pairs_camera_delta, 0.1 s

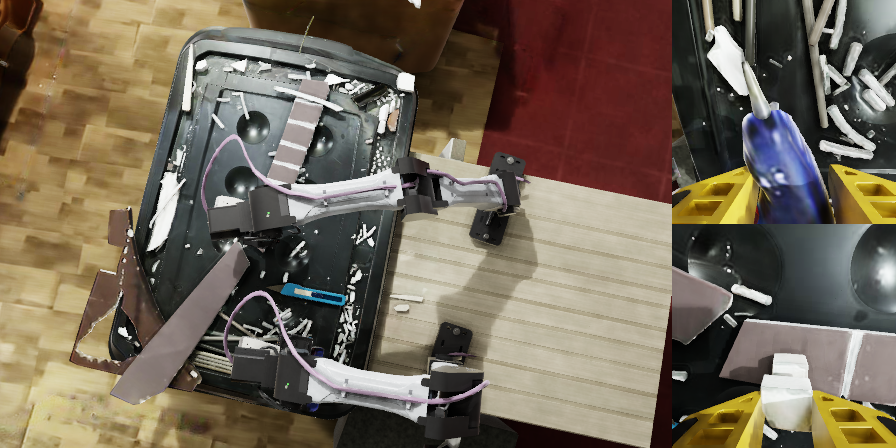R -144 1 1201, -15 8 98, 20 -97 11, 24. L -91 258 1165, -12 9 99, 19 -98 11, 39. Camera 1259, 0 -12 -99

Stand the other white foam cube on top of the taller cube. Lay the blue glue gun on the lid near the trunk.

R: position x=-1 y=+0 z=+4 rotation rx=-0.2 ry=-0.5 rz=+0.2 grip=-4 | L: position x=+0 y=+0 z=+0 grip=-4
